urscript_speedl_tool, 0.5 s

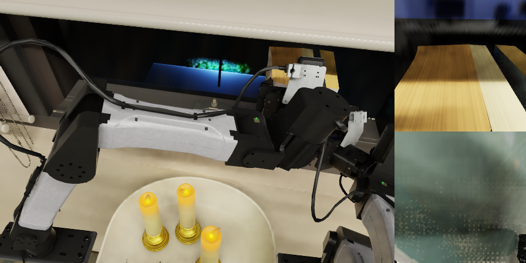R 237 506 440, -56 20 80, 79 42 45, 94. L 187 386 462, 21 9 97, 98 0 -21, 80. Camera 683, 0 75 66, 100 0 0

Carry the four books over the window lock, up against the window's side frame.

speedl(in_tool([-0.025, -0.033, -0.019, 0.04, -0.01, 0.02]), a=5) # right
rq_move(1) # right
speedl(in_tool([-0.010, -0.012, -0.043, 0.06, -0.01, 0.02]), a=5) # left
rq_move(127) # left
